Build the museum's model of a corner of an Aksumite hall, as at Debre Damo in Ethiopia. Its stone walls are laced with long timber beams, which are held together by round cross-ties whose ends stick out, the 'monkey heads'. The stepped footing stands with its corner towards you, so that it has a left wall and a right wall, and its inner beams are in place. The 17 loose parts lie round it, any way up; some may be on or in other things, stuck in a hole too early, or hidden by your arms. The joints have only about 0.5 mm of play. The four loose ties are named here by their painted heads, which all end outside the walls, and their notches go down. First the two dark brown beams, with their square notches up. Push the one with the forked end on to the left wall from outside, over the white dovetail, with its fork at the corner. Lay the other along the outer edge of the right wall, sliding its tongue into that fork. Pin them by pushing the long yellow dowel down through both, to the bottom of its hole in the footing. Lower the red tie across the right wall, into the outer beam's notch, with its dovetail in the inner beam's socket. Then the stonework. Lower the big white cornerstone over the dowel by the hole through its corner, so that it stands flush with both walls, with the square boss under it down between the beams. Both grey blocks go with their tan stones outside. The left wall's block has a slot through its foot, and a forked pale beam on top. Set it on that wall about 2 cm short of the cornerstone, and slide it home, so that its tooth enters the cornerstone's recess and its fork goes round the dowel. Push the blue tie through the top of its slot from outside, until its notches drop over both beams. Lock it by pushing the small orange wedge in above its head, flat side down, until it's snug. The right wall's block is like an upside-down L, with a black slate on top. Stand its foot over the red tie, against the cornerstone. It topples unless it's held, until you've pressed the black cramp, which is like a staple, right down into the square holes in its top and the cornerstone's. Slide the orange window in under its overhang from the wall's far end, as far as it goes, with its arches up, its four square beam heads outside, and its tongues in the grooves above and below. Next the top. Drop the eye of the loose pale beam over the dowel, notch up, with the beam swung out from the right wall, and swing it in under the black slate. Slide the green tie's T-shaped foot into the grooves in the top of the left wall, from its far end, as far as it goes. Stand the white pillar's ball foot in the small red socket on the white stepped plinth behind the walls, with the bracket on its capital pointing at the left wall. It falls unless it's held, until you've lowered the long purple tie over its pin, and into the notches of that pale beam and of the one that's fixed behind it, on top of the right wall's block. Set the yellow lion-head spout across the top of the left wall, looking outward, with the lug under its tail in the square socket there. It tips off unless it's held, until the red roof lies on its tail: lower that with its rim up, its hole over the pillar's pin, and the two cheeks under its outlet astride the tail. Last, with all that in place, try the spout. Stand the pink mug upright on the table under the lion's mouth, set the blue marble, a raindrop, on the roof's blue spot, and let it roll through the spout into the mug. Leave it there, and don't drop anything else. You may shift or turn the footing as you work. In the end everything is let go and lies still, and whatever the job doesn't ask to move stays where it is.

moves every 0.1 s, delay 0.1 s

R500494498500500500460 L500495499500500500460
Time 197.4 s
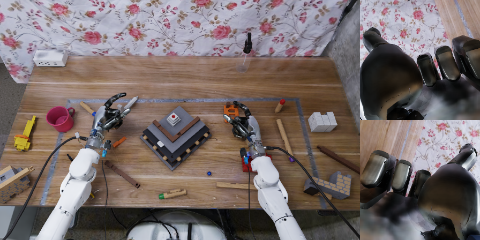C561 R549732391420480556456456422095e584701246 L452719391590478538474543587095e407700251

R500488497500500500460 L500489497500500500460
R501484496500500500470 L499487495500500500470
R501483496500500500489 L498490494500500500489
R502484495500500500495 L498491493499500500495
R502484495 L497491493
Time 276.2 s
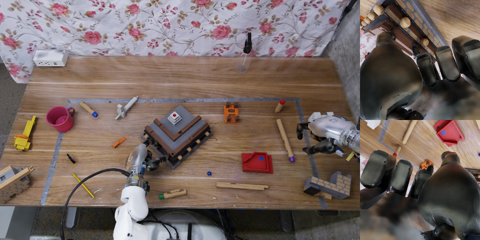C561 R596692339474597498508500400028e622663221 L484741354568560542437519575042e443710212

L502499502
L502498502
L502497502
L502497502
L501497502
L501497502
L501497502
L501498502
L500498502
L500498501
hold
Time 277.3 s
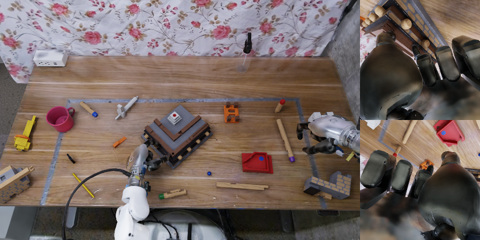C561 R596692339474597498508500400029e622663221 L485741354568560542437520575043e444710212

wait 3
L495496496
L490492492
L487490490
L487493488
L492498490
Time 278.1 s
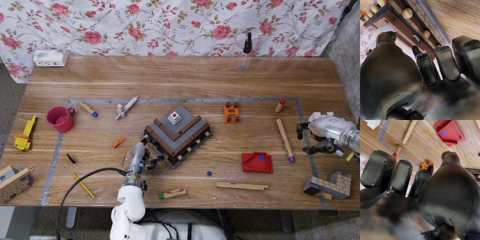C561 R596692339474597498508500400029e622663221 L482735352569559543437519575043e442710211

L496503493
L498507494
L499507495
L499507495
L499507495
L499505496
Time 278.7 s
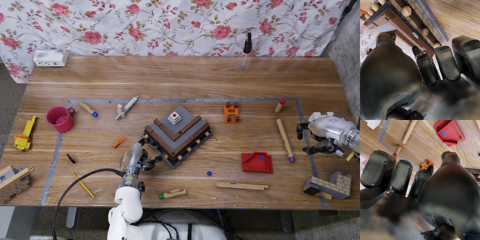C561 R596692339474597498508500400029e622663221 L481735351569559543437519575043e442710210

L499503498
L499502499
hold
hold
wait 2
L487498494501505502476
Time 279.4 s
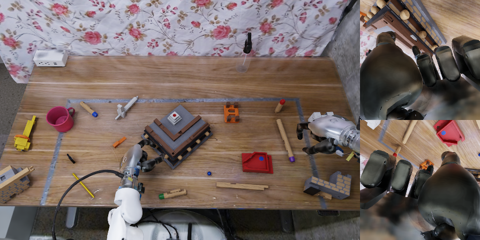C561 R596692339474597498508500400029e622663221 L480736351568560542437519575043e439709209

L475495488501509506476
L466498487502511511490
L471501488502514512500
L472505489502515513500
L471505490503515514500
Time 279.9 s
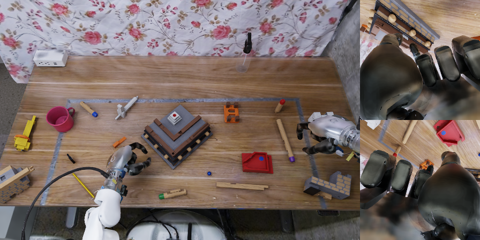C561 R596692339474597498508500400029e622663221 L469735346567568530452509587019e423707207

L472506490503515514500
L472507489502515513500
L472507489502515513500
L472507490502515514500
L473508490502515514500
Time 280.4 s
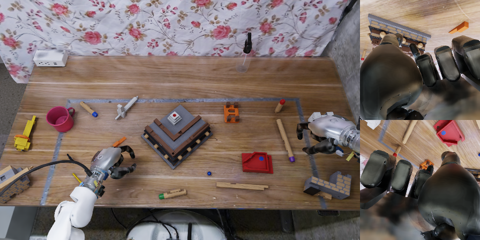C561 R596692339474597498508500400029e622663221 L457737341557580517476496597019e403699208

L473507490502514513500
L473507490501514513500
L473507490502515513500e466473511
L473506491502515513500e468472512
L472507490502515514500
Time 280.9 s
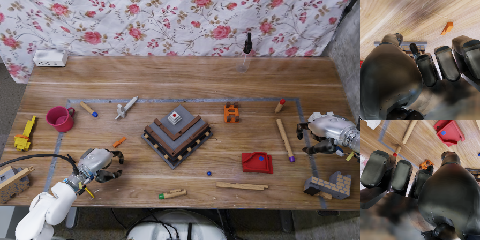C561 R596692339474597498508500400029e622663221 L445740337543590508503489599019e388688212

L473506491502515513500
L473506491502515513500
L472506491502515513500
L473504492502515513500
L473504493502515513500
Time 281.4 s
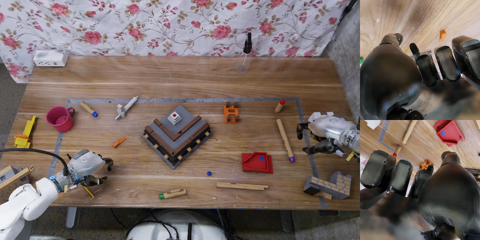C561 R596692339474597498508500400029e622663221 L432743331524597503532490594019e378677219

L474503494503515513500
L474501496503514512500
L474500497503514512500
L475500498503514512500
L478500499503513511500
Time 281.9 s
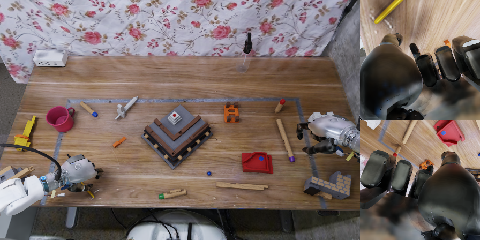C561 R596692339474597498508500400029e622663221 L420747326503600503556496583019e373668224

L485499501503509507500
L489501501502506504500
L491502501502504503500e502506503
L492502502501503503500e503508502
L496500505502502501500
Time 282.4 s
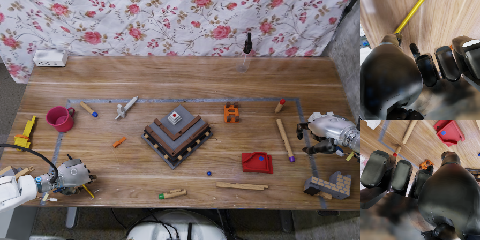C561 R596692339474597498508500400029e622663221 L414750323494600505566500575019e372666227

L496500506502502501500
L496501503501502501500
L496501503501502501500
L495500503502502501500
L498498504
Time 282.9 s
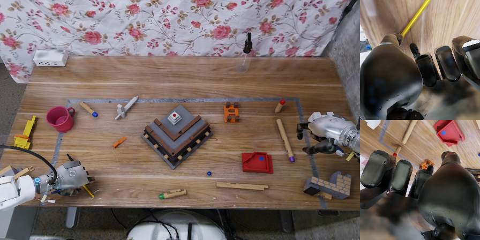C561 R596692339474597498508500400029e622663221 L411752324493600506568501573019e373667228

L500497504e502505501
L500497503e502505501
L501496505
L501495506
L501496505
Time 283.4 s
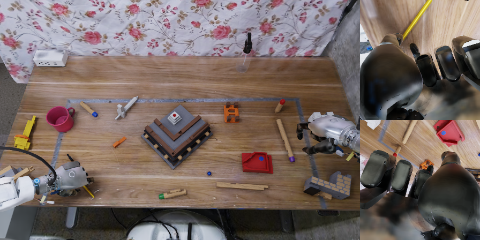C561 R596692339474597498508500400029e622663221 L411752323492600506569501573019e373668227

L501497504
L500498503
hold
hold
hold
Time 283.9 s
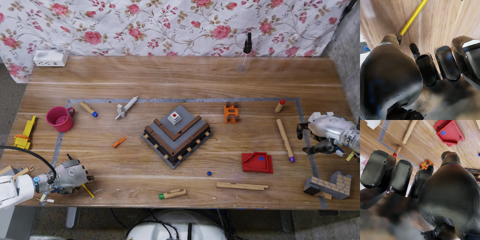C561 R596692339474597498508500400029e622663221 L411751325493599507568500573019e373668228

hold
L501506499
L502511500500501500500
L502512500
L501505501
L500504502
L500506501
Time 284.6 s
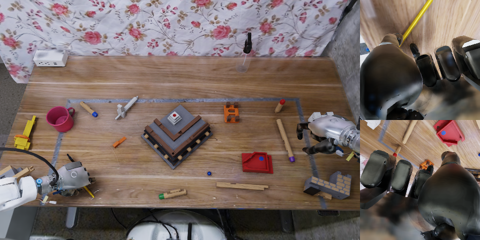C561 R596692339474597498508500400029e622663221 L412755324493599507569500572019e374669229

L500507501
L500507501
L500507502
L500504501
hold
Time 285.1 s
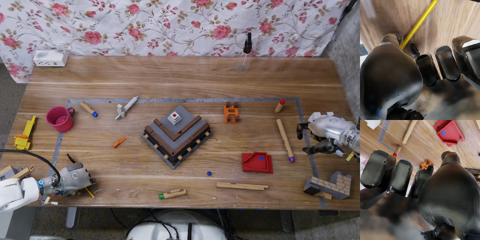C561 R596692339474597498508500400029e622663221 L412758324493599507569500572019e374671229

hold
hold
L500503500500500500488
L500505500500500500488
L500504500
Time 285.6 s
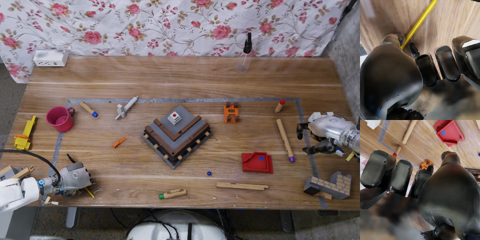C561 R596692339474597498508500400029e622663221 L412759324493599507569500572006e374671229

hold
hold
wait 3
L499497499
L499492499
L500493499
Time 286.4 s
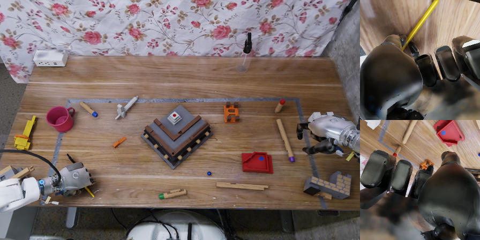C561 R596692339474597498508500400029e622663221 L412758326493599508569499573006e375671229

L500498497
L500502495
L500502495
L500502495
L500502496
L501501497
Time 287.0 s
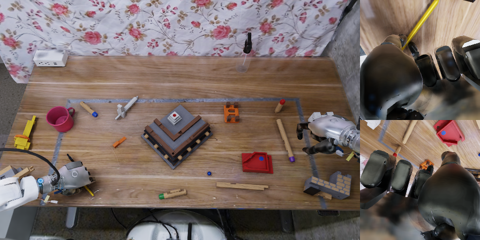C561 R596692339474597498508500400029e622663221 L411757325493599508569500572006e374670229

hold
hold
hold
hold
L500499500500501500494
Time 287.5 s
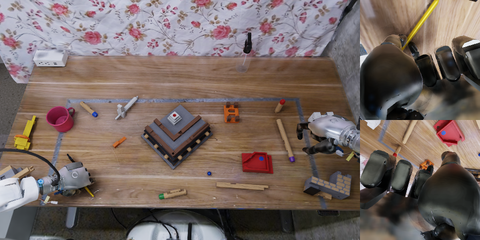C561 R596692339474597498508500400029e622663221 L412757325493599508569500572006e374670229

L500500500500500500494
hold
hold
hold
hold
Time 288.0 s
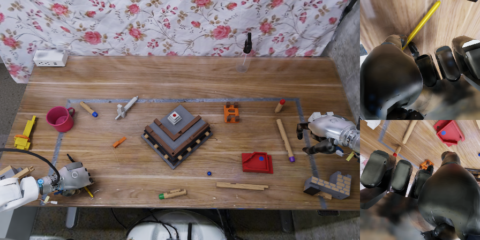C561 R596692339474597498508500400029e622663221 L412757325493599507569500572005e374670229

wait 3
L500492500
L500484500
L499481499
L498482498
L498490498
L498497498
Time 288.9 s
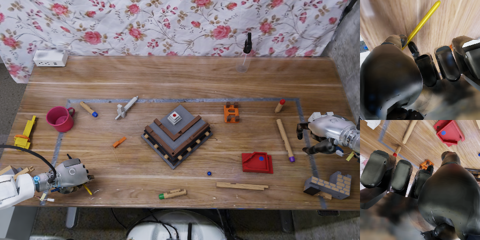C561 R596692339474597498508500400029e622663221 L412749325493599508569499572004e373668228

L499501498
hold
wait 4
L512490504498499496499
L525479509496497491499
L529475516496495487499
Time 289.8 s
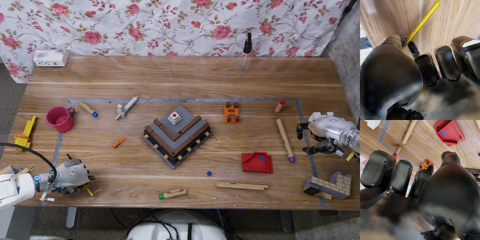C561 R596692339474597498508500400029e622663221 L417747324499600502568499574004e373668230

L527477520496493485499
L527481519495492485499
L529482519495493484499
L530482520495493484499
L530482520495492483499
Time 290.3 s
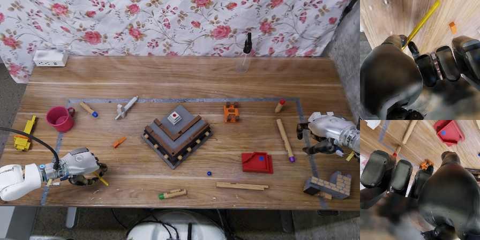C561 R596692339474597498508500400029e622663221 L432739329527596492556491582004e375672235

L531482520495492483499
L531484518495493483499
L532484517495493483499
L532483517494492483499
L533484516494492483499
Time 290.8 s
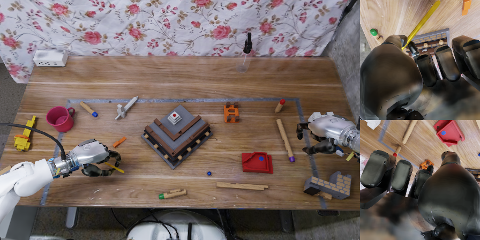C561 R596692339474597498508500400029e622663221 L448731336556582486541487590004e380679238

L534484516495493483499
L534483515495493483499
L534482515494493483499
L535483515494493483499
L535484514494493483499
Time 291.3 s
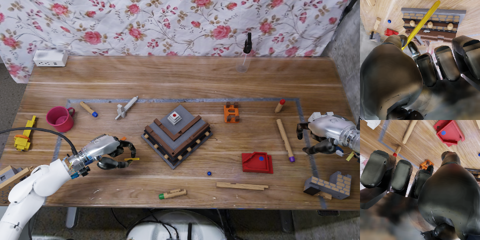C561 R596692339474597498508500400029e622663221 L463725341578561486525490596004e387688238

L535482514495493482499
L535482514495493482499
L535484513494493482499
L535484513494493482499
L535485512494493482499
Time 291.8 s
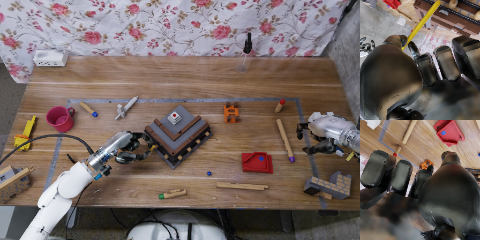C561 R596692339474597498508500400029e622663221 L479718347594534492510496599004e397697236

L532487510494494483499
L523491506496496488499
L519497506497497492499
L517499507497497493499
L516500506497497494499
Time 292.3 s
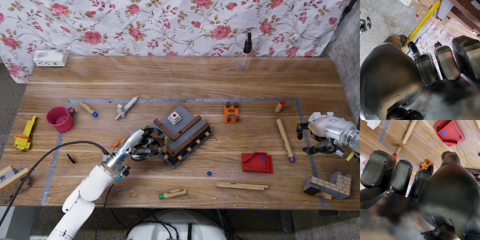C561 R596692339474597498508500400029e622663221 L491716350599515497503503600004e406703235

L513498507499498495499
L511497506500498496499
L507497505
L503498505
L501501504
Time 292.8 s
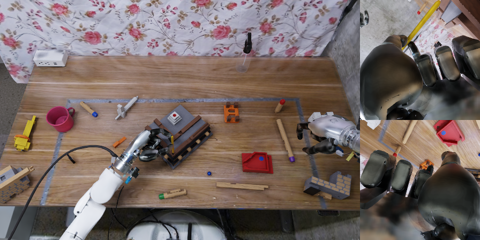C561 R596692339474597498508500400029e622663221 L495717351600510499501505600004e411705235

L500503504
L500502504
L500501505
L501498504
L501496504
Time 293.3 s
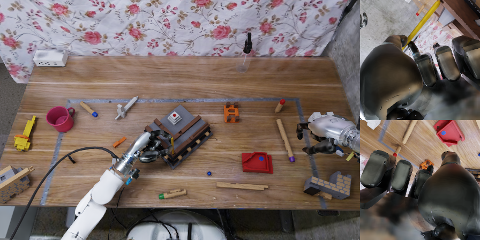C561 R596692339474597498508500400029e622663221 L495720351600510499500505600004e411705236

L501495504
L500495504
L500495504
L500496503
L500498502
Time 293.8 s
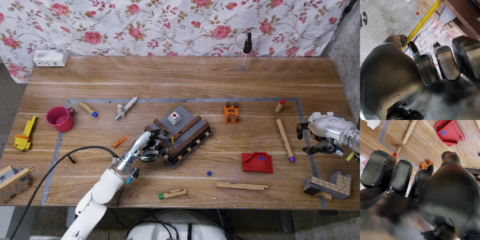C561 R596692339474597498508500400029e622663221 L495719352600509499500504600004e412705236

hold
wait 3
L500502499
L500505498500499500499
L500504499
L501503498
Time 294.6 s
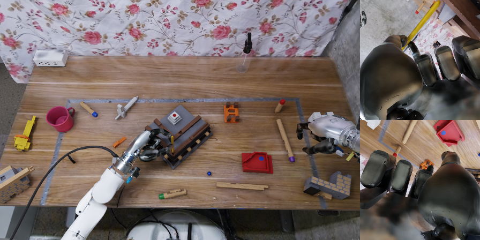C561 R596692339474597498508500400029e622663221 L495719352600509500499503600004e412705237

L500503497
L500504497
L500504497
L500503498
L500503498
L500503498
L500502499
hold
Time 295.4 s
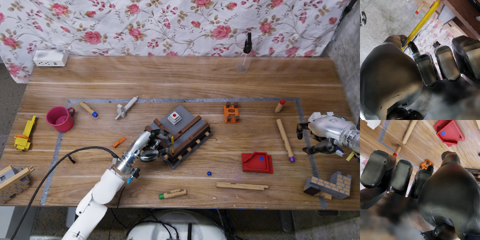C561 R596692339474597498508500400029e622663221 L495719352600509500499504600004e412706236

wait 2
L500502500
L500503500
L500503500
L501503500
L501502501
